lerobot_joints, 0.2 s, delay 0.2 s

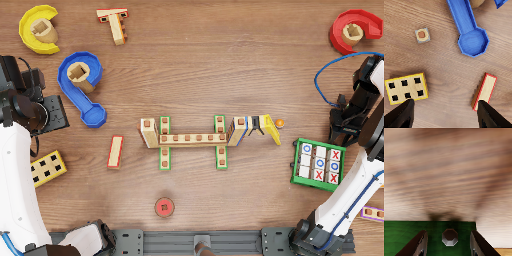R joints -24 133 93 -83 5 -9, 264 -390 25, -53 14 -84, -24 -97 -1, 36. L joints 20 77 73 -68 1 2, 273 345 221, 30 8 -95, 30 -95 1, 53. Camera 26 42 910, 31 -2 -95, -1 -100 2
{"right_j1.pos": -24.3, "right_j2.pos": 133.1, "right_j3.pos": 92.6, "right_j4.pos": -82.5, "right_j5.pos": 5.2, "right_j6.pos": -9.3, "right_grip.pos": 39, "left_j1.pos": 19.8, "left_j2.pos": 77.3, "left_j3.pos": 73.4, "left_j4.pos": -67.7, "left_j5.pos": 1.2, "left_j6.pos": 1.9, "left_grip.pos": 57}

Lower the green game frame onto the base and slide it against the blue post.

{"right_j1.pos": -24.5, "right_j2.pos": 131.7, "right_j3.pos": 89.4, "right_j4.pos": -79.0, "right_j5.pos": 5.4, "right_j6.pos": -9.8, "right_grip.pos": 38, "left_j1.pos": 19.8, "left_j2.pos": 77.3, "left_j3.pos": 73.4, "left_j4.pos": -67.7, "left_j5.pos": 1.2, "left_j6.pos": 1.9, "left_grip.pos": 57}
